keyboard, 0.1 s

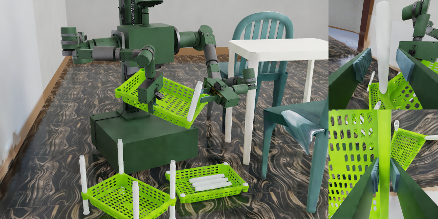R -53 572 1571, 3 97 26, -43 25 -87, 17. L 146 485 1487, -86 -3 -52, -48 -32 81, 46. Camera 1111, 0 34 94, 100 0 0

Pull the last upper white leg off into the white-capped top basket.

R> x17 L> a5 r4 s6 x8
